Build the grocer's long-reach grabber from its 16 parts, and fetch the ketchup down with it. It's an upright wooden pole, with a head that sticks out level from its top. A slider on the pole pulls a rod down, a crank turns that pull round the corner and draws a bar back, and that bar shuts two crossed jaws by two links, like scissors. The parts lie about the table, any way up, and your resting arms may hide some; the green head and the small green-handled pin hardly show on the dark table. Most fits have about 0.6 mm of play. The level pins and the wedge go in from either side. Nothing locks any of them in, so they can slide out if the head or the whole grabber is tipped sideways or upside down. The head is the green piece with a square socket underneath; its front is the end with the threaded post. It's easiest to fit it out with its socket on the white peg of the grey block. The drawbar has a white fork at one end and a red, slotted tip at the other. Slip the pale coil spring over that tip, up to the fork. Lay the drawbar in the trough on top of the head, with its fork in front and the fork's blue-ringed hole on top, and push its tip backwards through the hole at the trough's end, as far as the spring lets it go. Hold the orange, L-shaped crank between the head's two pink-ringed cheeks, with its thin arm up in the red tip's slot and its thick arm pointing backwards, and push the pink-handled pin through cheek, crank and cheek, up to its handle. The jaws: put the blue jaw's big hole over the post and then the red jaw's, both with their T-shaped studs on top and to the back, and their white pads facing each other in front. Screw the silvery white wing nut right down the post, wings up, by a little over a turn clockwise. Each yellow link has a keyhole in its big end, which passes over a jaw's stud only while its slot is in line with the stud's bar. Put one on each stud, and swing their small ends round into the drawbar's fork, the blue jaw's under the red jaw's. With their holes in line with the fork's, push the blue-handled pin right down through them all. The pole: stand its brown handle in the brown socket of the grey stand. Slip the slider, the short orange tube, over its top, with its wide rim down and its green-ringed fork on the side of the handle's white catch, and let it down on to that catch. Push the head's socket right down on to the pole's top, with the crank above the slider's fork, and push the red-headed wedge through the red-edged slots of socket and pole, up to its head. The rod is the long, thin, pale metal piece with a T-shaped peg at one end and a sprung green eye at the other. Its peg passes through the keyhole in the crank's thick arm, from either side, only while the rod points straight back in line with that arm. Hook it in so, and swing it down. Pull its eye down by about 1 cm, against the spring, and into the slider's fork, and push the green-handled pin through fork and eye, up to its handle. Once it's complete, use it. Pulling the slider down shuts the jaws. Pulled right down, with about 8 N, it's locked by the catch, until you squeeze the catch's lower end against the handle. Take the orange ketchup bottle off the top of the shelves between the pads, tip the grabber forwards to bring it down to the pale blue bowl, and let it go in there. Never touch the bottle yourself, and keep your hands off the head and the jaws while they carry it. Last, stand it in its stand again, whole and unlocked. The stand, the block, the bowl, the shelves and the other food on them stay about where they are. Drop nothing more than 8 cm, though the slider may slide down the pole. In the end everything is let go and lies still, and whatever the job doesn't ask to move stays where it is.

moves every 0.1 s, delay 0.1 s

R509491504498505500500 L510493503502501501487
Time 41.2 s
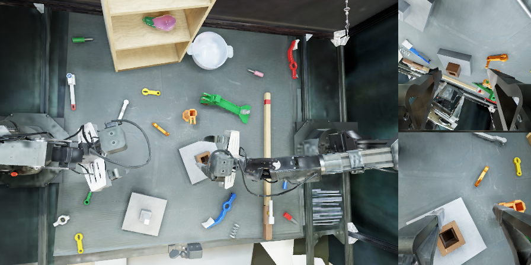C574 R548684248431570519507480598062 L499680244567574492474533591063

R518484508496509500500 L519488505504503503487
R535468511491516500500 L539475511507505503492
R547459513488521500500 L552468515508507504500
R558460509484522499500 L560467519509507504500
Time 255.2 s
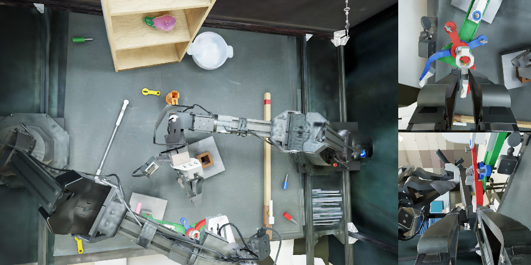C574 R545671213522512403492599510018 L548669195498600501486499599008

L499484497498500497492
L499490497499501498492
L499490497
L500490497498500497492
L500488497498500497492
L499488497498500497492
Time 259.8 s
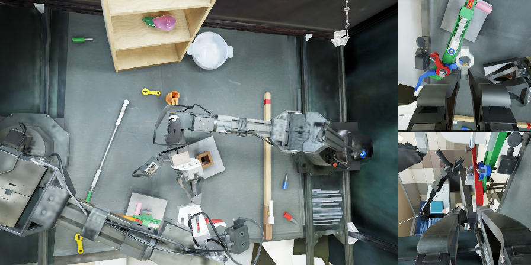C574 R545671213522512403492599510018 L531659203502600499486501599008

L499508498
L499507498
L499507498
L499507498
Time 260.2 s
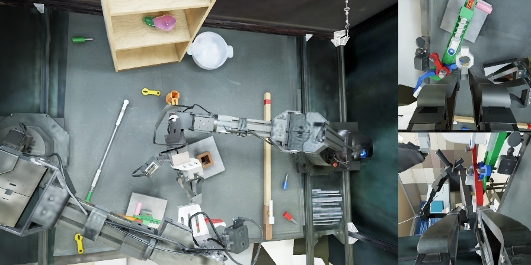C574 R545671213522512403492599510018 L531660203502600499486501599008

L499505498
L499504498
L499504498
L499504498
L499504498
L499504498
L500503498
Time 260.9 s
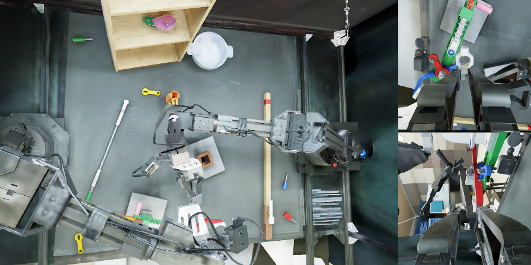C574 R545671213522512403492599510018 L531661203501600500486501599008

L510504494
L520507489
L527506486
L529504485
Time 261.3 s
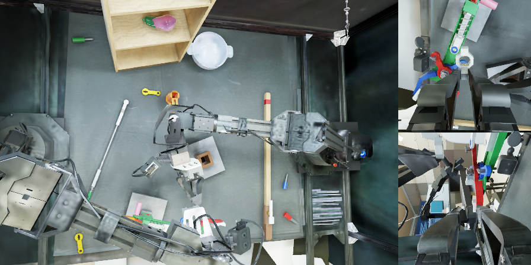C574 R545671213522512403492599510018 L534664201499600500486499599008

L529503485
L527501486
L522500488
L519499491
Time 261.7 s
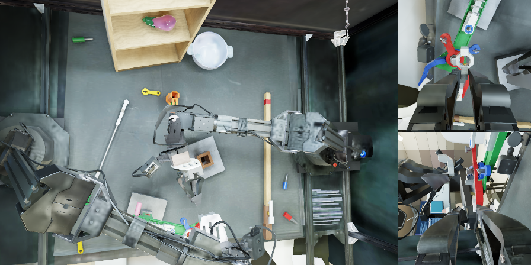C574 R545671213522512403492599510018 L544667196499600501487499599008

L512496494
L506494497
L503493499
L502493500
